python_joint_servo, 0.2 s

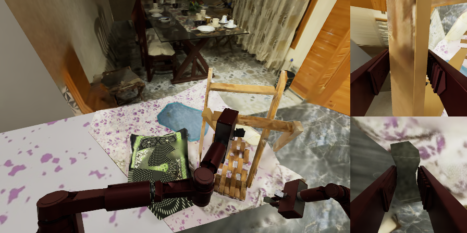R joints 137 -59 -94 -60 49 73 -70, 549 -478 24, 19 26 -95, 81 -59 0, 24. L joints 6 103 -3 -70 25 52 -1, 698 -211 472, 85 -50 -16, -19 0 -98, 39. Base. Camera 257 2 922, 71 1 -70, 0 -100 -2
right.servo_j([2.393, -1.029, -1.644, -1.042, 0.856, 1.275, -1.226])
right.gripper.move(0.024)
left.servo_j([0.109, 1.796, -0.049, -1.213, 0.441, 0.908, -0.012])
left.gripper.move(0.039)
base.move(0.000, 0.000, 0.000)

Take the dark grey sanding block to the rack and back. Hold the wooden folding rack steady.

right.servo_j([2.394, -1.030, -1.644, -1.034, 0.856, 1.270, -1.231])
right.gripper.move(0.000)
left.gripper.move(0.028)
